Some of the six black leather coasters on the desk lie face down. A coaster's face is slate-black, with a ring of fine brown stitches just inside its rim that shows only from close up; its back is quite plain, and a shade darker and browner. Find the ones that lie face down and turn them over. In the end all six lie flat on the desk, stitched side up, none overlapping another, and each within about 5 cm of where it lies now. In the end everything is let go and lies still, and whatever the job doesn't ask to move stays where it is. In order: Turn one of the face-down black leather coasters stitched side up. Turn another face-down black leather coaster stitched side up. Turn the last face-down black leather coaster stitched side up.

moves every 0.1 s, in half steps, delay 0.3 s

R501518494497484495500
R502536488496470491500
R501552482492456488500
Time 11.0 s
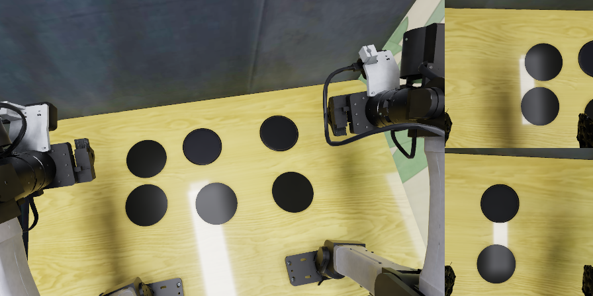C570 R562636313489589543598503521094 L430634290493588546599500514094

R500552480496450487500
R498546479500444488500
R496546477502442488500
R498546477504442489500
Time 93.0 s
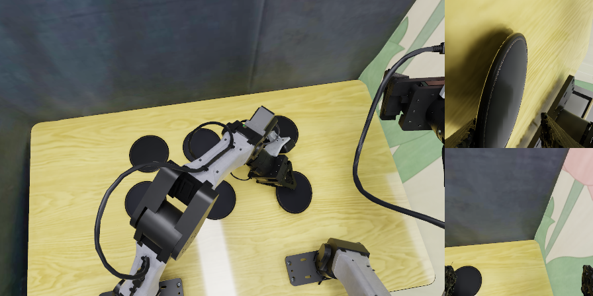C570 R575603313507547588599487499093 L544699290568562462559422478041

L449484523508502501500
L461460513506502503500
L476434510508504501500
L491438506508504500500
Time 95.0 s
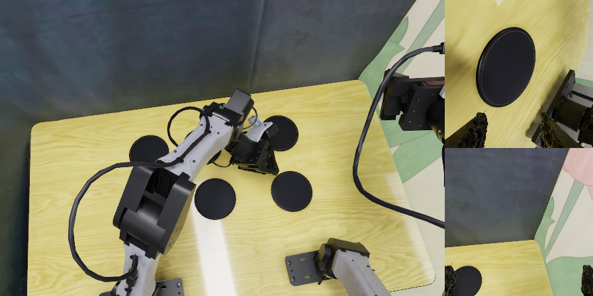C570 R575603313507547588599487499093 L532693298569564467558423473041

L500506500
L471486503505494505500
L444466508511488508500
L408440511518482514500
L389412516526480515500
L379402514527480517518
L377412507523482519518
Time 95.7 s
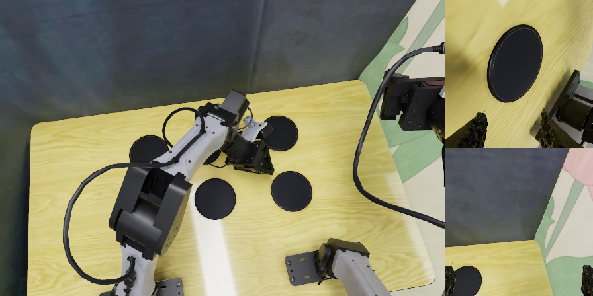C570 R575603313507547588599487499093 L528693299568567470562426475041

L387438497515486519526
L400456491511488518518
L410462489509492518510
L439470487506496513500
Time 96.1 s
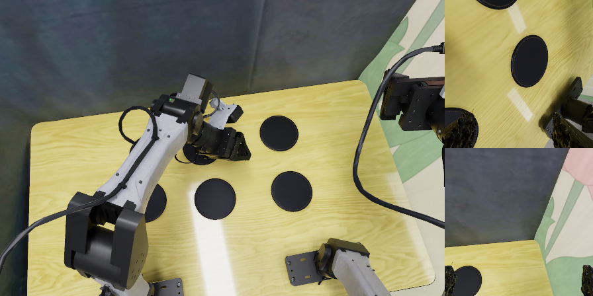C570 R575603313507547588599487499093 L509677305567574490569434472062

L437466490508494512517
L434460496512492510517
L420450503516490511509
L436454502515492509500
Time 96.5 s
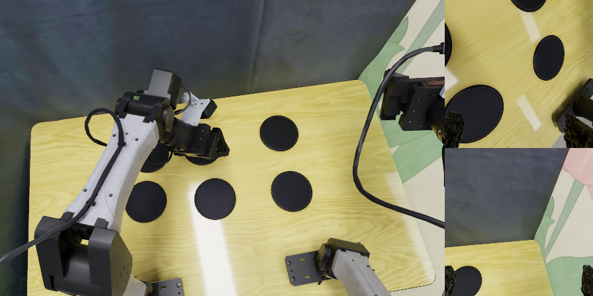C570 R575603313507547588599487499093 L496672305561579497576440474080

L436458502516494511500
L436462502516494511500
L430460503516492511500
L438458505516492511500
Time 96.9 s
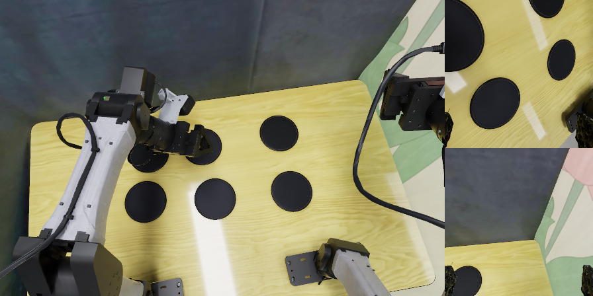C570 R575603313507547588599487499093 L485668307558582505580445476092

L451464503517496509500
L461470501513498508500
L465474502511498506500
L469476502511498506500
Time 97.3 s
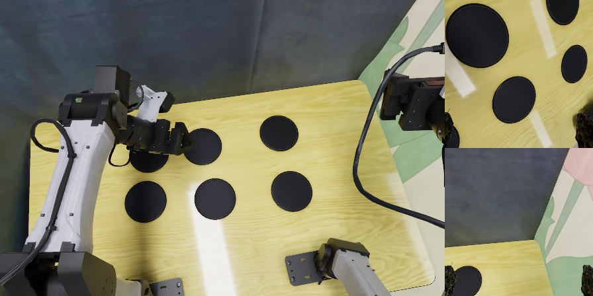C570 R575603313507547588599487499093 L474665308554584512583450477092

L475476501511498506500
L480476500511498506500
L482474501509498504500
L480476500509498504500
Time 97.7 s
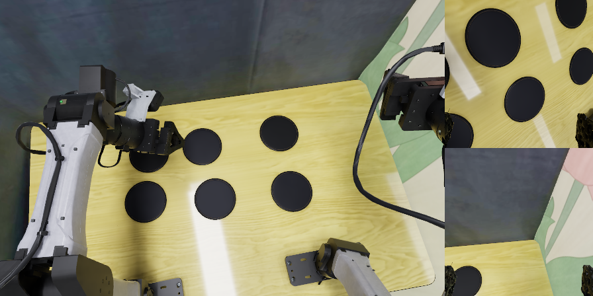C570 R575603313507547588599487499093 L469665308551585515585452478092

L479476502509498504500
L487476502509498504500
L494476501507500503500
L498476500507500503500
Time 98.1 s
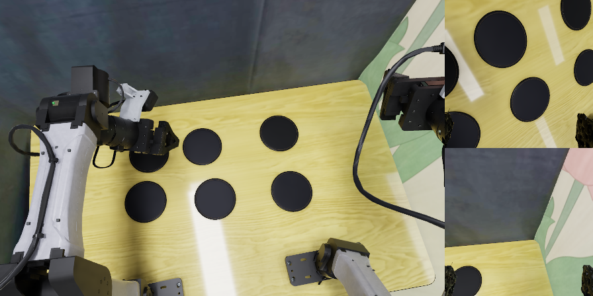C570 R575603313507547588599487499093 L466664309550585517586454478092

L498476500507500503500
L498478500508500501500
L498478500508500501500
L500480500506500501500
L500486500
L500494500
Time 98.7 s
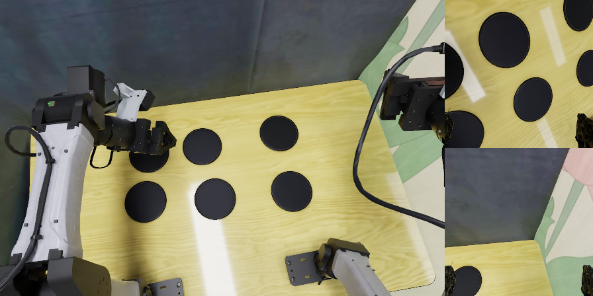C570 R575603313507547588599487499093 L465664309549585518586455478092

hold
hold
hold
hold
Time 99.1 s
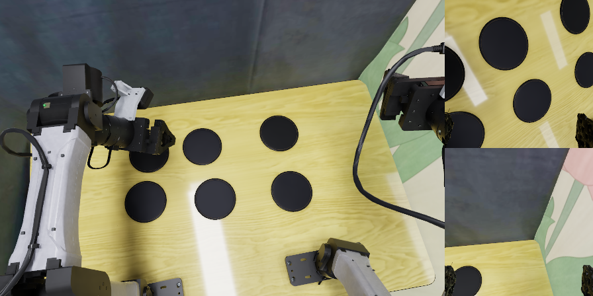C570 R575603313507547588599487499093 L465661309549585520587456476092

hold
hold
hold
hold
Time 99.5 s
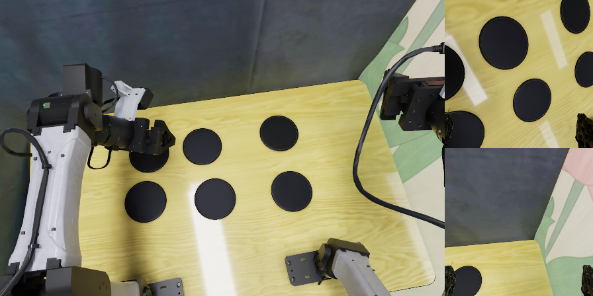C570 R575603313507547588599487499093 L465661309549585520587456476092

hold
hold
hold
hold
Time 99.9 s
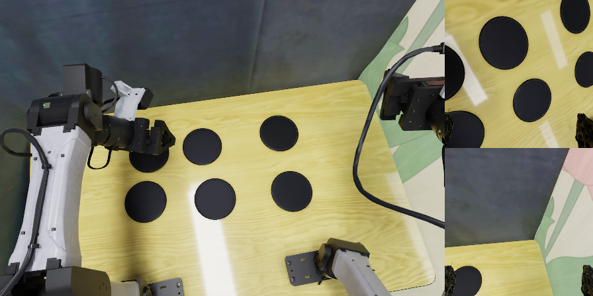C570 R575603313507547588599487499093 L465661309549585520587456476092

hold
hold
hold
hold
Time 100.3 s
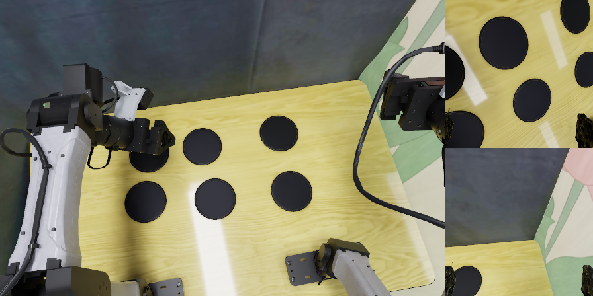C570 R575603313507547588599487499093 L465661309549585520587456476092

done
